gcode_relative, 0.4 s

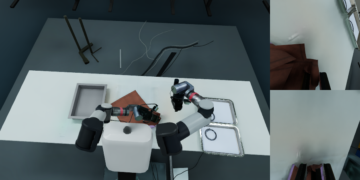R 301 -362 166, -34 -6 -94, -93 -16 34, 25. L 239 -231 54, 0 -77 -64, -51 -55 67, 12. Camera -166 -33 1343, 47 2 -88, 5 -100 1

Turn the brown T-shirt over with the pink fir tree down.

T1 G91 G1 X0.0 Y0.0 Z0.0 A0.0 B0.0 C0.0 S25.1
T2 G91 G1 X-0.4 Y-0.6 Z14.1 A-0.2 B0.0 C0.0 S25.0
